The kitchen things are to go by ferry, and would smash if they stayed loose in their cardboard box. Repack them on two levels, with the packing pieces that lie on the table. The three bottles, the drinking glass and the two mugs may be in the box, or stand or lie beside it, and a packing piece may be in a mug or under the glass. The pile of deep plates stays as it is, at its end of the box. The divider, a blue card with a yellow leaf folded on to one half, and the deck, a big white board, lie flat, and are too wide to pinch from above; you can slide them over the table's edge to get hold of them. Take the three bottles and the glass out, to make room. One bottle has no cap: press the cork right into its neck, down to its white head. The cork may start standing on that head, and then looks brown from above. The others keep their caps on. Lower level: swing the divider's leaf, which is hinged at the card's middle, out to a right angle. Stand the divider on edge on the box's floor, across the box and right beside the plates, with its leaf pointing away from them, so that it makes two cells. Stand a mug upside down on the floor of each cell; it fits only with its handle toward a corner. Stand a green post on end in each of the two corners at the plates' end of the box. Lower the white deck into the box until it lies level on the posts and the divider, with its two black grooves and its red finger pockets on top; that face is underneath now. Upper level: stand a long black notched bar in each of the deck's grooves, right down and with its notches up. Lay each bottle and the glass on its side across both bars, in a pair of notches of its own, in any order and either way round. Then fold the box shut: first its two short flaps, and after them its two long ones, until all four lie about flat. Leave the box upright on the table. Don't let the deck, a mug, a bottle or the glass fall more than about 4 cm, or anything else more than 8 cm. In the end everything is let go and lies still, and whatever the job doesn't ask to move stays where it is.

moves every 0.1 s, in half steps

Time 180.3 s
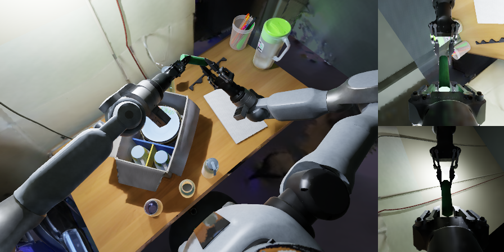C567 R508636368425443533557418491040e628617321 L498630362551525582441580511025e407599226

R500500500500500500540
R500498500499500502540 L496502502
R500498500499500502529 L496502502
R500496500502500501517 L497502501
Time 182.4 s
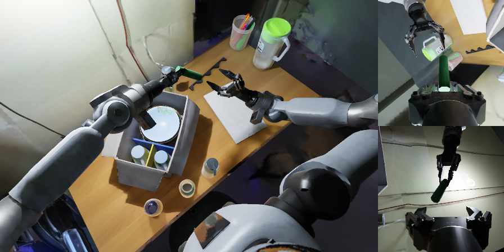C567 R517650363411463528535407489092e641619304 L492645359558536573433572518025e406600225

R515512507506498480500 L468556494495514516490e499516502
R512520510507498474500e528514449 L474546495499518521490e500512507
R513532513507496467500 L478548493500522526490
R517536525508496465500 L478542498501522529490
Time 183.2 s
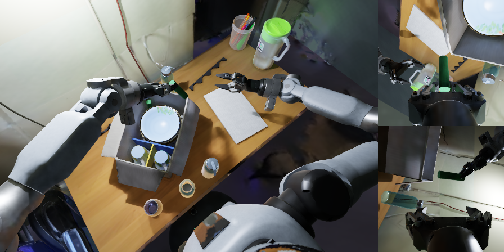C567 R521670371402508519488403479092e647621294 L485662357558560555419540542025e411596231

R509558539508494462500 L489518498505520529490
R505532525505496477500 L496510500504512517490e520464513
R504532527506498480500 L494512498503512518490e523462512
R507554533505496470500 L493516496504518527490
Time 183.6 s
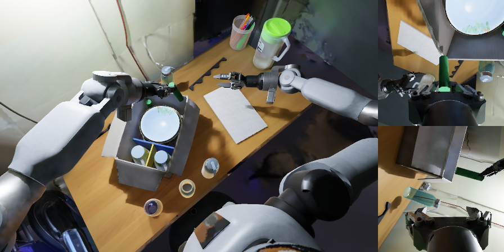C567 R523680377406528517468409474092e645620298 L483665357554568550419525553025e415589234

R504536527504496479500 L497508498503512518490
R504536527505496477500 L495510497503512518490
R507554533506496468500 L492518495504518527490
R502532527506496480500 L498510496503514518490
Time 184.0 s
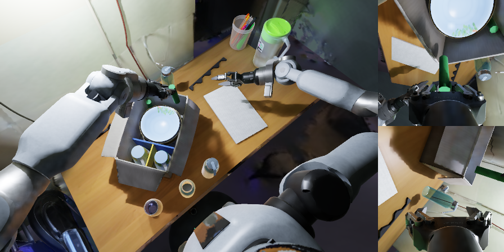C567 R524689382411544516454416471092e642619303 L482667356548574547422511562025e418586237

R503534525504496479500 L497510498503512518490e522472510
R509552534506496468500 L489516498504516527490e527468513
R502532527505496477500 L498510496503514518490
R502532527504496479500 L498502499501504506490
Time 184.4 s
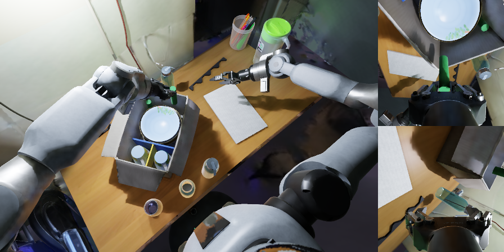C567 R526699388421559515440428466092e637618310 L482670356542579544428500569025e423581239

R509550534508496469500 L496500500
R503536525505496477500
R504536524502496478500
R512554534506496468500
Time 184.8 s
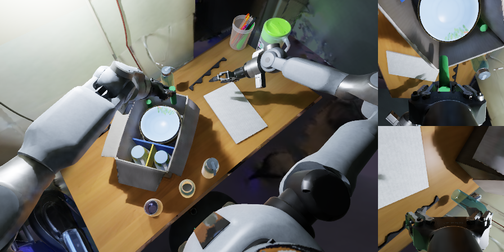C567 R528708395433573516428443462092e631617317 L482670356541579545428499569025e423581239

R502538523505496477500
R504540519503496476500
R517558530505496465500
R504538519504494479500
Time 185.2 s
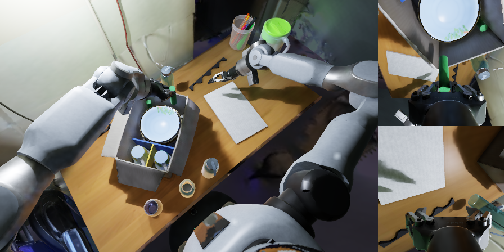C567 R528717400448583518420459457092e623615325 L482669356541579545428499569025e423581239

R504538519502494478500
R519556529505496465500
R504536517505496477500
R506532513503496481500e454482528
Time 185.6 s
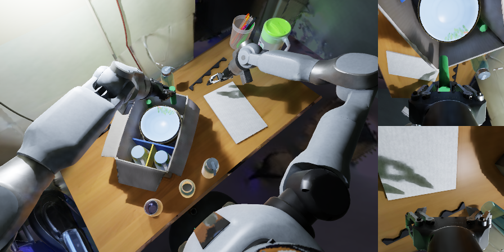C567 R530726404462591519415474454092e614614331 L482669356541579545428499569025e423581239

R515540521505498474500e443480533
R507532523506496475500
R501516513503498488500
R508518510502500489500
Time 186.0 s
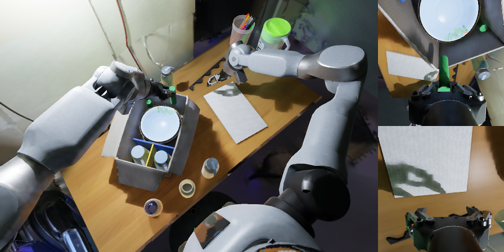C567 R532731408474594521413487452092e605612336 L482669356541579545428499569025e423581239

R510522511501498487500e461486516
R504520509501498487500e456482517
R504510512502498489500
R505506510503498492500
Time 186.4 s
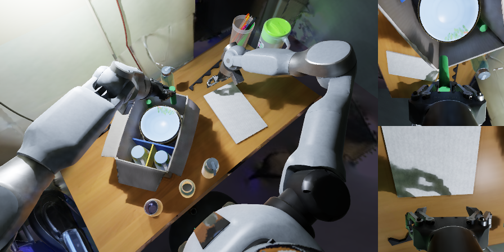C567 R532735410481596522413494450092e598610339 L482669356541579545428499569025e423581239

R507508507503500492500
R507512504502500494500e471486508
R502512504502500494500e467482510
R506506509503498492500
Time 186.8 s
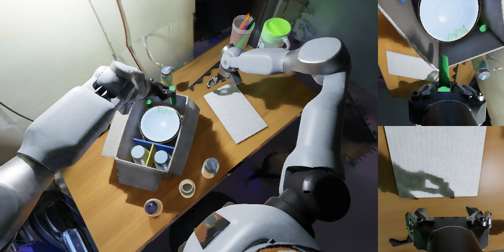C567 R533737410486596523413499450092e594608340 L482669356541579545428499569025e423581239

R502500508
R504500505
Re490492501
Re492492502
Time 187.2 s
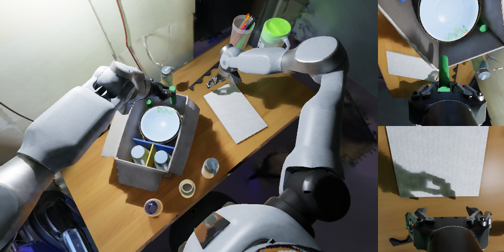C567 R534738411487596523414500450092e592608341 L482669356541579545428499569025e423581239

R502496501
R499496502
hold
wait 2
L508528505
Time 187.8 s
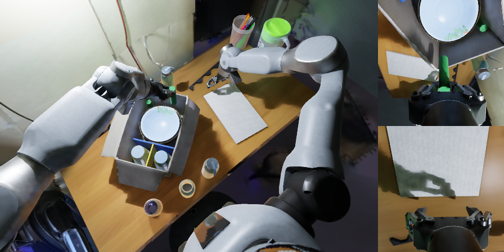C567 R534738411487596523414500450092e591607341 L482669356541579545428499569025e423581239

L517558511
L519558507
L518554509
L517558518e498552525
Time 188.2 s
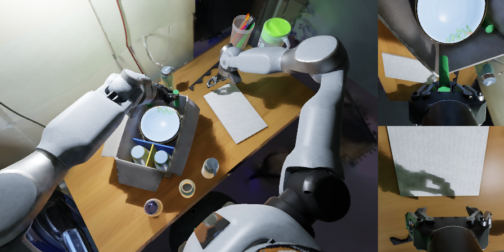C567 R534737411487596523414500450092e591607341 L485681358541579545428498569025e424587244

L516556508e496552521
L519552507
L520554517
L520554510
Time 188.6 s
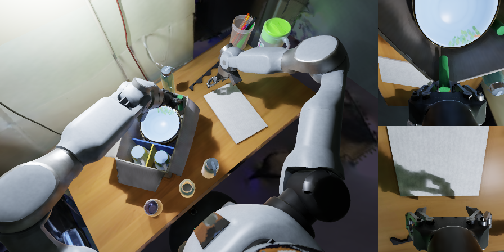C567 R534737411487596523414500450092e591607341 L489693360542579544428499569025e424597248

L508552505e499552513
L500554507e495558508
L503564502
L505560503
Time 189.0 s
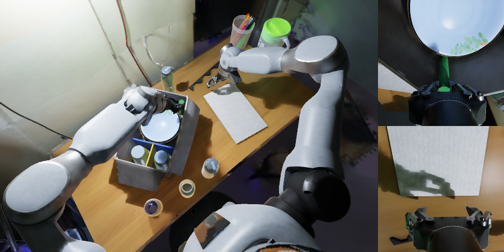C567 R534737411487596523414500450092e591607341 L490705361541579545428499569025e424606250

L503536502
L502534501e497542501
L501536506e497550501
L502542501
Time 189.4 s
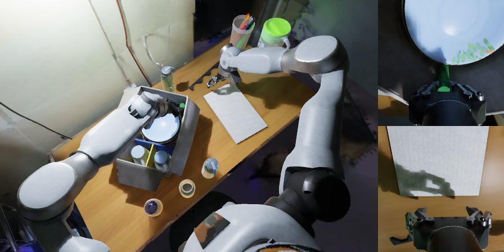C567 R534737411487596523414500450092e591607341 L490713361541580544428499569025e424614251

L502520501
L502514504
L502518504e500530500
L502522501e498536499
